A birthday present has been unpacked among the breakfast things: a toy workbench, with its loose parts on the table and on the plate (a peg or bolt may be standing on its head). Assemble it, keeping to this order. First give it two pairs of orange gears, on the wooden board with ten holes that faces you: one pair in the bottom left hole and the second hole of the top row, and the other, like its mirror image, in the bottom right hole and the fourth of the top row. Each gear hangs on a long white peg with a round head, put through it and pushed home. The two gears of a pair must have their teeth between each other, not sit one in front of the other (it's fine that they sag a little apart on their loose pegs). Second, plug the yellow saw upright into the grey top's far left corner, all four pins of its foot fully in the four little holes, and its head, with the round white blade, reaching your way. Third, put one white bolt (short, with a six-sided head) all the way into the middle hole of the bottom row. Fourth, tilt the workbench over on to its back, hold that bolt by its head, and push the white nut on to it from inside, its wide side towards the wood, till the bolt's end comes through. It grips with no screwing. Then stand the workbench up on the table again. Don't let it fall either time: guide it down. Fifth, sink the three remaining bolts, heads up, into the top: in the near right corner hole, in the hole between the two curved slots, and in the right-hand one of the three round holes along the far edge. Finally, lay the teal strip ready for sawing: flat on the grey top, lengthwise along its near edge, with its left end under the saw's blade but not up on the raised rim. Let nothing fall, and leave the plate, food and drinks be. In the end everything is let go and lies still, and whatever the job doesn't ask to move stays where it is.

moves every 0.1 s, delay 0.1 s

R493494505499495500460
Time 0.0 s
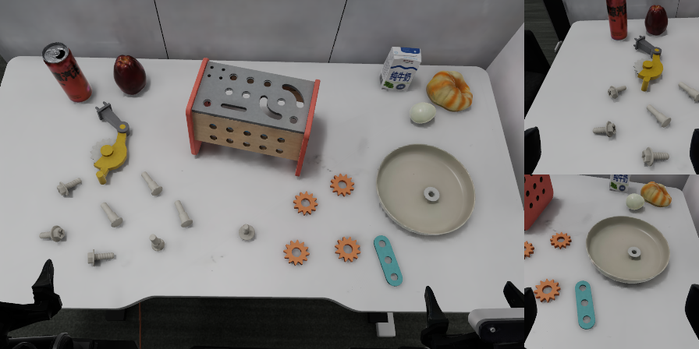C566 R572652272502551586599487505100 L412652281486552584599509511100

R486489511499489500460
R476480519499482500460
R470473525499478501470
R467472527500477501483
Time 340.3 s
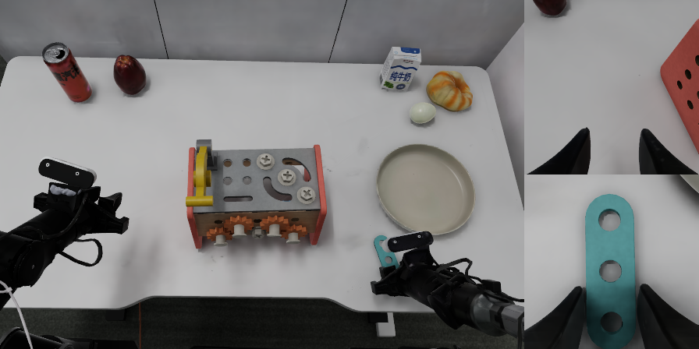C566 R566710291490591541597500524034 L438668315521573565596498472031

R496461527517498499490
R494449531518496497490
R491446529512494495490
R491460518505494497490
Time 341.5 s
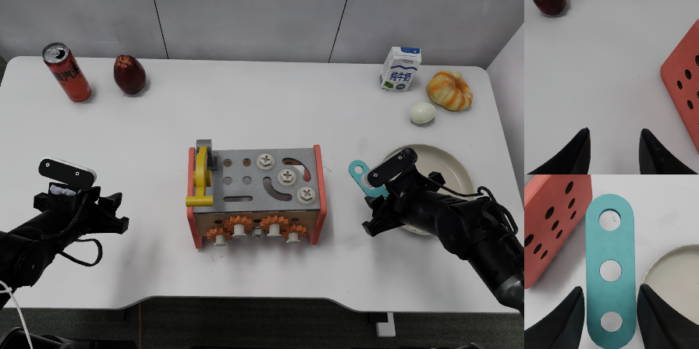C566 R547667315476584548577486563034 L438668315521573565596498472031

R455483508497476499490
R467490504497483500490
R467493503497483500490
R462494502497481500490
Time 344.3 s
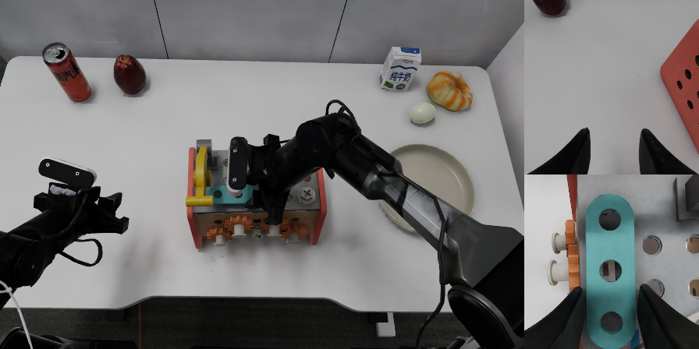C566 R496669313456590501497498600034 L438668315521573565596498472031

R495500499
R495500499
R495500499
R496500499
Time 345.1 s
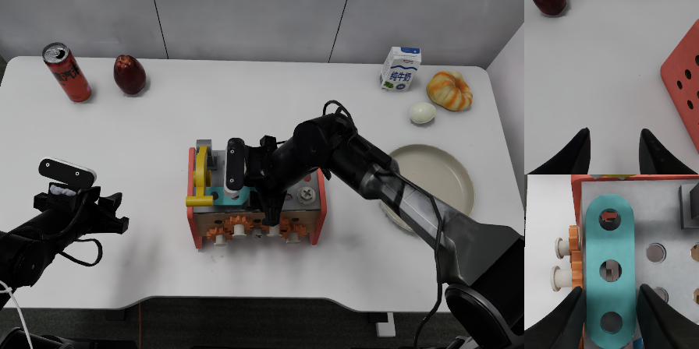C566 R495669312455589499497499600034 L438668315521573565596498472031

R498503500
R496505500500499500490
R495507499
R494506500
R496506501500500500490
R497508502
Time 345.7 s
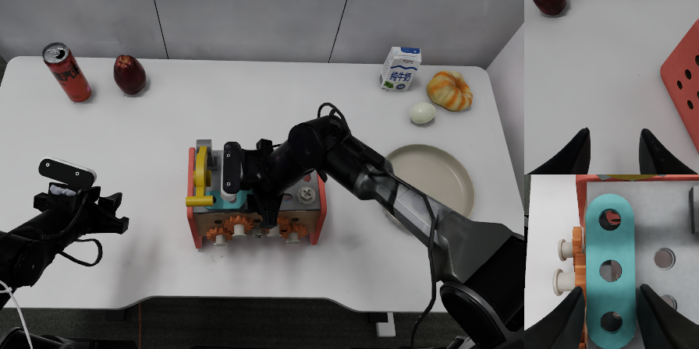C566 R494671311456590497495501600034 L438668315521573565596498472031

R498506503
R499504503
R499504502
R500504502
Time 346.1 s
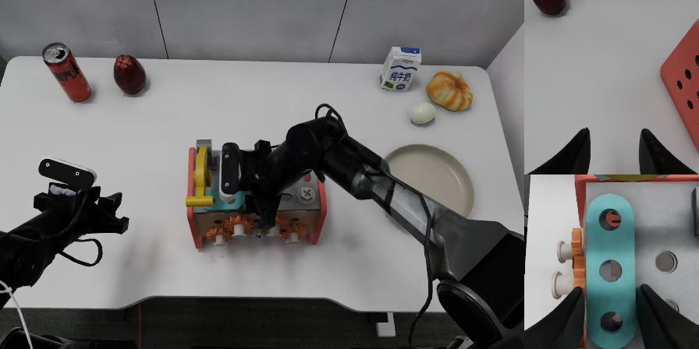C566 R493671311456590497495500600034 L438668315521573565596498472031

R500504502
R500504502
R501503501
R501503500
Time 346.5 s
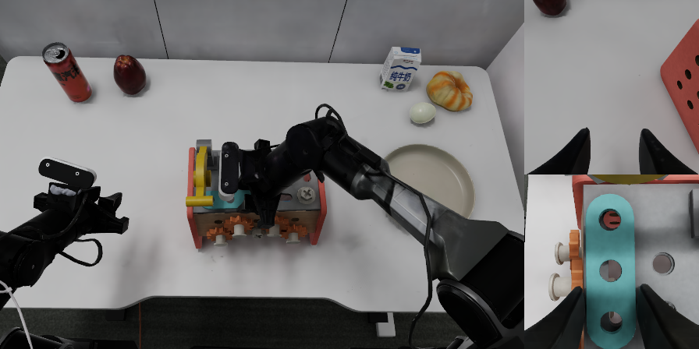C566 R493671312455589498495500600034 L438668315521573565596498472031

R500500500
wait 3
R500500500500500500514
R500500500500500500513
R500500500500500500511
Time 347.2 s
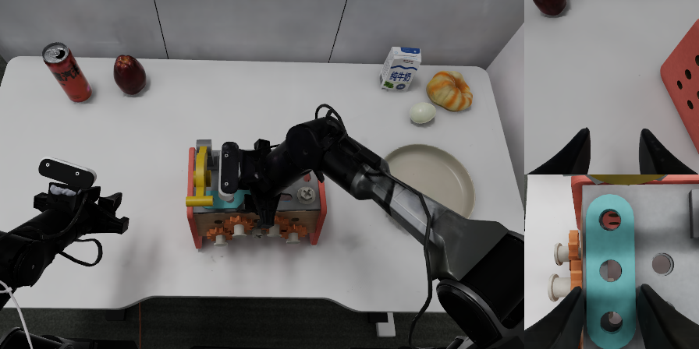C566 R493672312455589498495500600045 L438668315521573565596498472031

hold
R500497500
R500497501
R500498500
R500498500
R503486501502500502500
R506475501503501503500
R514465502505504504500
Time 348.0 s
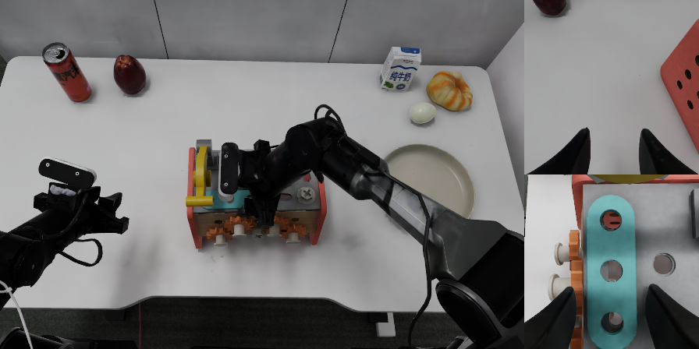C566 R493670312454589499495498600045 L438668315521573565596498472031

R522460503507508505500
R532470507505515504500
R540484509503521502500
R542495511501524501500
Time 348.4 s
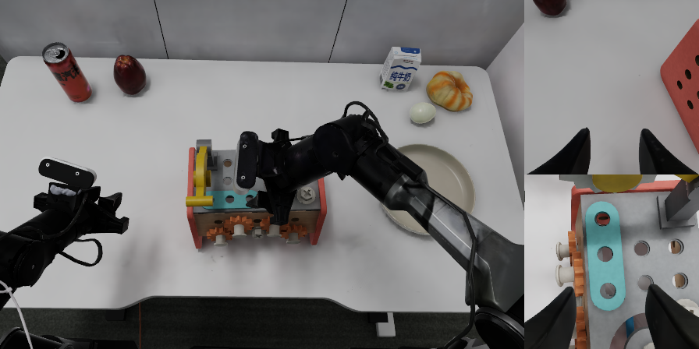C566 R500660312451586510508493599045 L438668315521573565596498472031

R543499512501526501500
R543500511502526502500
R543500510502527503500
R543501509502526503500
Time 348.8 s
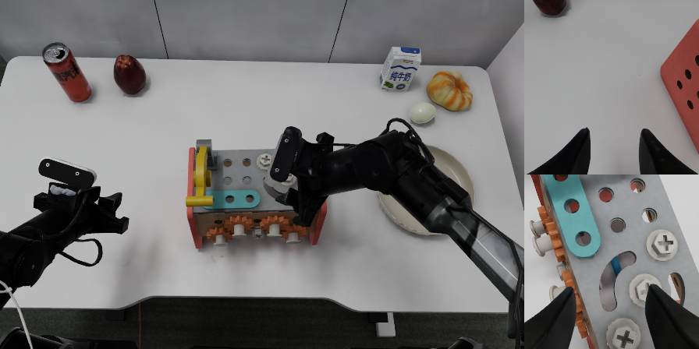C566 R514660314455586524535492593045 L438668315521573565596498472031

R543501507502526504500
R543502505503526504500
R543503503503526505500
R543504501504526506500
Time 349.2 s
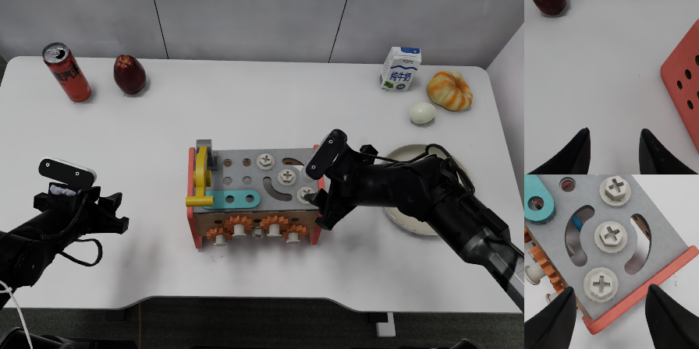C566 R527661314460584538560492580045 L438668315521573565596498472031

R543505500504526506500
R541506498504525507500
R539506497505524507500
R528503499504517505500
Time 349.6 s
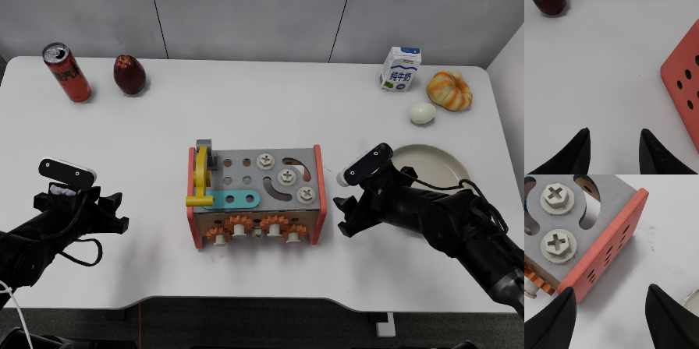C566 R539664312467580550580495560045 L438668315521573565596498472031

R524503499504515504500
R522503498504514504500
R522503497504514505500
R519503498503511504500
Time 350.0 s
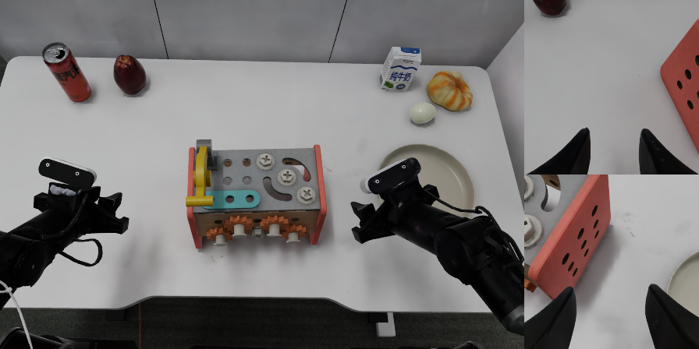C566 R546666310472577558589497546045 L438668315521573565596498472031

R515502499503509503500
R513501499503508503500
R512501499503507503500
R511501500503507503500
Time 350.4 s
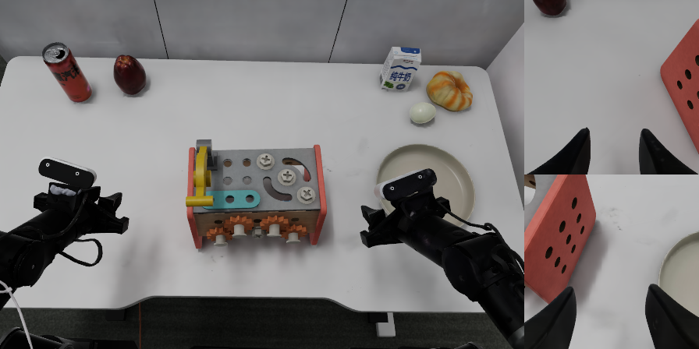C566 R550667308475575561592499539045 L438668315521573565596498472031

R510501500502506502500
R510501500502507503500
R509500500502505502500
R506499501502503501500
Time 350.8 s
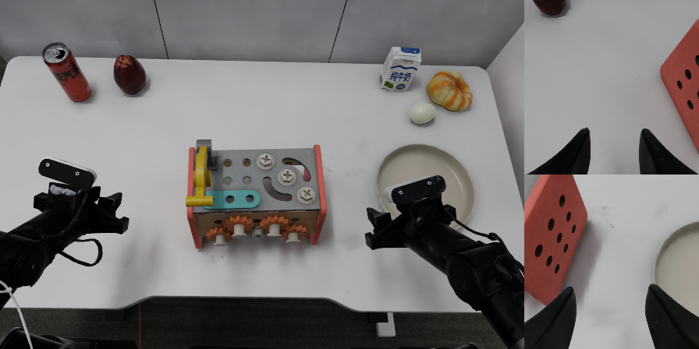C566 R552668308477574563594501533045 L438668315521573565596498472031

R504498502
R502498502
R502498502
R502498502
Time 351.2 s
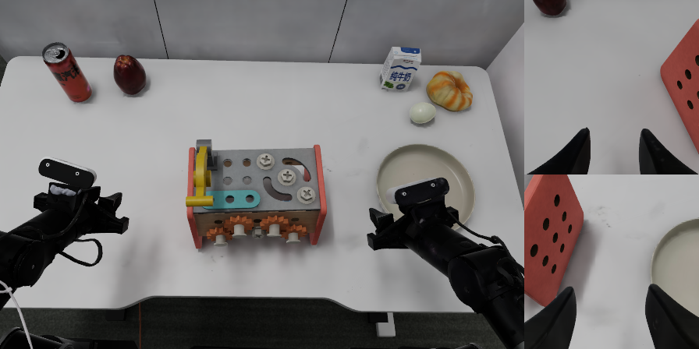C566 R552668308477573564595501533045 L438668315521573565596498472031

R502498502
hold
hold
hold
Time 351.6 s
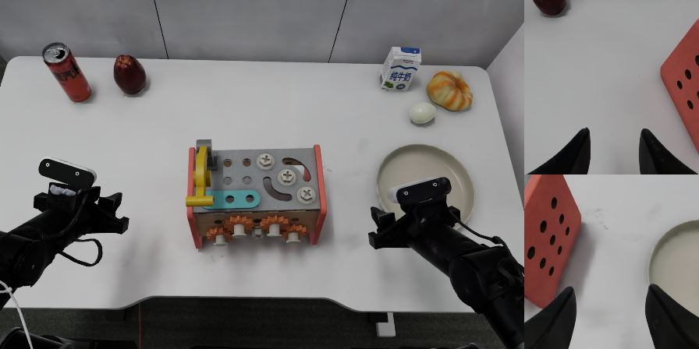C566 R553668308478573565595501532045 L438668315521573565596498472031

hold
hold
hold
hold
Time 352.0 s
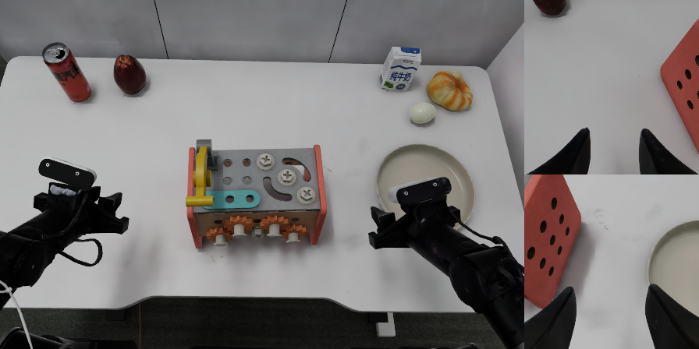C566 R553668308477573565595501532045 L438668315521573565596498472031

hold
hold
hold
hold
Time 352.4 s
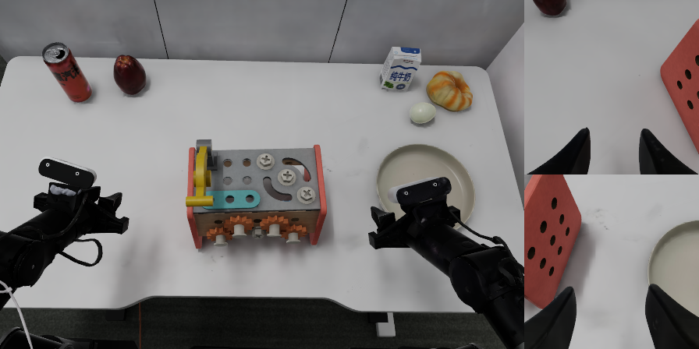C566 R553668308477573565595501532045 L438668315521573565596498472031

hold
hold
hold
hold
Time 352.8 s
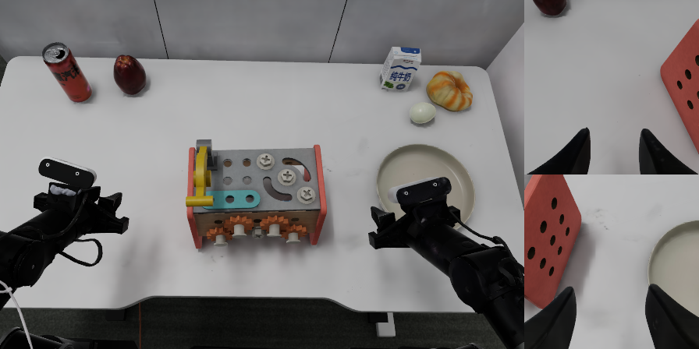C566 R553668308477573565595501532045 L438668315521573565596498472031

done
